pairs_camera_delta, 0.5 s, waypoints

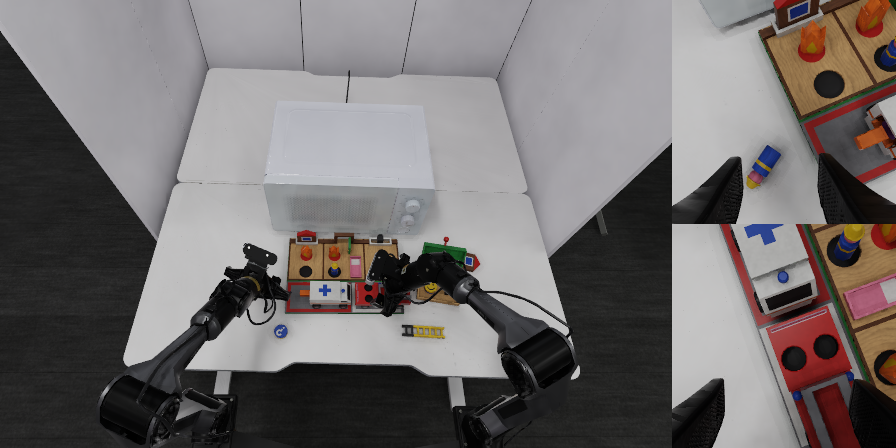R 111 167 997, -42 36 83, 36 -77 52, 70. L -173 135 994, 14 -4 99, 92 36 -12, 42. Camera 1073, 2 -52 -85

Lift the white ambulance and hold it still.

R: position x=-84 y=-2 z=+51 rotation rx=+3.1 ry=-15.4 rz=-16.0 grip=+1 | L: position x=-54 y=+48 z=-80 rotation rx=-3.6 ry=-1.7 rz=-8.8 grip=+1
